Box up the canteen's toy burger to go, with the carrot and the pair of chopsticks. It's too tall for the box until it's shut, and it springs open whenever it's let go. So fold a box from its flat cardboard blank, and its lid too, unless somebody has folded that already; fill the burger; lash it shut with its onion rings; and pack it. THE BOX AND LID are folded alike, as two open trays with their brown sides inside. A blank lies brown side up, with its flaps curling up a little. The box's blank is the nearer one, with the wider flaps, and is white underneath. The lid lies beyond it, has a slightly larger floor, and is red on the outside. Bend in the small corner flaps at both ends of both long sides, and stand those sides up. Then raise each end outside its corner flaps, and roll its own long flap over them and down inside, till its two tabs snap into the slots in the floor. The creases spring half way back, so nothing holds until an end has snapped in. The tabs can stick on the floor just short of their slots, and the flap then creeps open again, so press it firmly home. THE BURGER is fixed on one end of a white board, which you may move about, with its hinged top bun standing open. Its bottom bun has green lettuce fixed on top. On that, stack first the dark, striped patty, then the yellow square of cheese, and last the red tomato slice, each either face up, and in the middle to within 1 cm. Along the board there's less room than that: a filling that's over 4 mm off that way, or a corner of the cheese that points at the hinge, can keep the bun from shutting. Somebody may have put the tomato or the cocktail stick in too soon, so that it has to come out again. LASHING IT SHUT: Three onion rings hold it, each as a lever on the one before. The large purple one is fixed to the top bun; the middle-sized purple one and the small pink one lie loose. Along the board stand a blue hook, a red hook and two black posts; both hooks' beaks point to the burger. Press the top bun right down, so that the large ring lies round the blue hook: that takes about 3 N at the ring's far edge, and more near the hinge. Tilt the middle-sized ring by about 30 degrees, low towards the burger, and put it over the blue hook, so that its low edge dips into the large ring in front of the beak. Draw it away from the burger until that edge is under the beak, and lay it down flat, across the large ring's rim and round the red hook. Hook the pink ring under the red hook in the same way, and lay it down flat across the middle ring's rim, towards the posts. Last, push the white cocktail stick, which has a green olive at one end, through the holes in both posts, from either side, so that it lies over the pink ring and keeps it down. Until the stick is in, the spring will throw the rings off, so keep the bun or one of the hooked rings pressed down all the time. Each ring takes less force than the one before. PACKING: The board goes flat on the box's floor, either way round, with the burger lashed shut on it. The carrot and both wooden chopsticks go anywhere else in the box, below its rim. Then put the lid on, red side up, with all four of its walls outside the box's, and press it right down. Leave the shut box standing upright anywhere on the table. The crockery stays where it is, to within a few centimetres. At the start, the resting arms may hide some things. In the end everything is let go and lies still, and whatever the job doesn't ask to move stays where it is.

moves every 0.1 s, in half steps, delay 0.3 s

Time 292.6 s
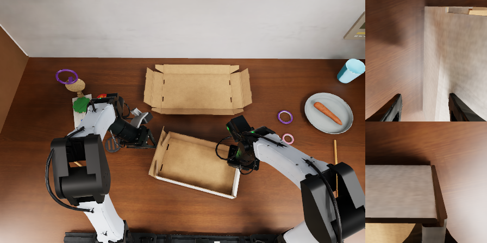C564 R550713306501600499596498473009 L475702322558580485579440483042

hold
hold
hold
L526500493
L553500487
L555500485500500504500
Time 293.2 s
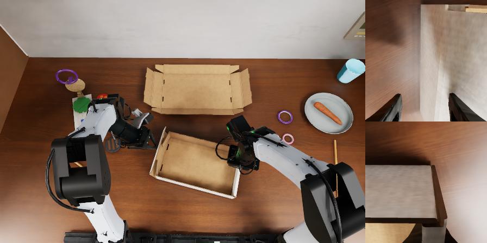C564 R550713306501600499596498473009 L476702322558580485578440484042

L539502488498496506500
L524504493497494510500
L520508493497494512500
L512514495501496524500
L502520496504496534500
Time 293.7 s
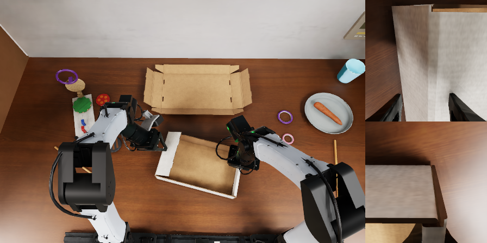C564 R550713306502600499596498473009 L485702320557581487579442480042

L494522498504496540500
L488524499505494544500
L486528499505494544495
L484530499505494544495
L484532499505494544494
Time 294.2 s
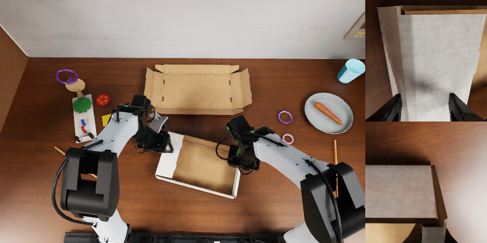C564 R551713306502600499596498473009 L489703319543590490587456478043

L484534499504496542500
L480534499504496542488
L478532499504496540488
L478534499504494538492
L482530499502496528500
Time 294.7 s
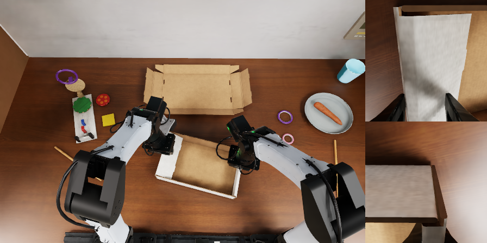C564 R551713306502600498596498473009 L488707319522597496595478476033

L476528499499496526493
L472526500499496524494
L474526499499496520500
L478524499497496516500
L478522499495496514500
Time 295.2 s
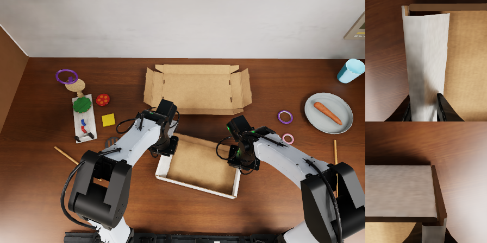C564 R551713306502600498596498473009 L485709320505600501597495476020

L480522499495498512500
L480522499495498512500
L482522499495498512500
L484518499497498510500
L486510503498498508500
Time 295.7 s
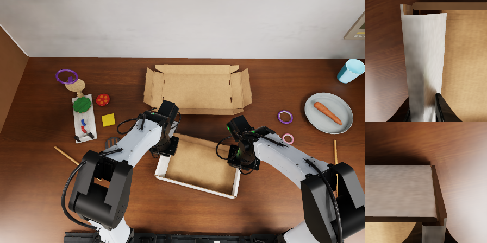C564 R551713307501600499596498473009 L485709320503600502597498477019

L488502505500498506500
L488502505500498506500
L490500507
L490500507
L492500506
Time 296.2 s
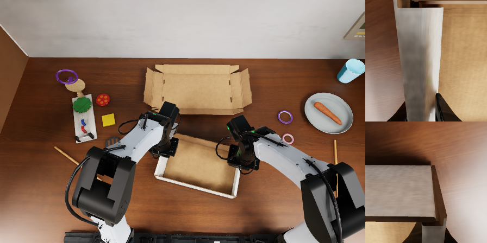C564 R550713307501600499596499473009 L484712319500600499597500477019

L494498504
L494498504
L494498506
L496498506
L496498504
L496498504
L496498502
L496498504
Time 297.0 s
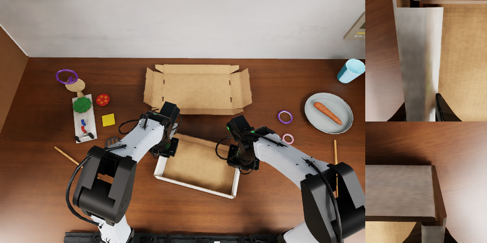C564 R550713307500600499596499473009 L483712320498600500597502477019

L496498502
L496498502
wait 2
L498498502502500500494
L498498502502500500494
L498498500500500500491
L500498498500500500492
L502498498500500498493
L506498498500498496495
L504500498500498496495
L504500498498498496495
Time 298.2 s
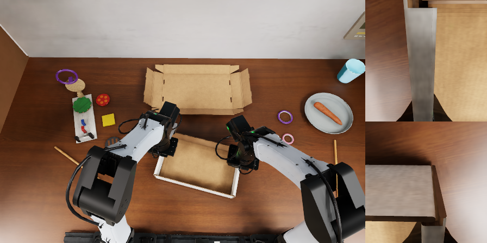C564 R550713307500600499596499473009 L482712320496600500597504476009

L504500498498498496504
L504500498
L504500498
L504500498
L504500498
L504500498
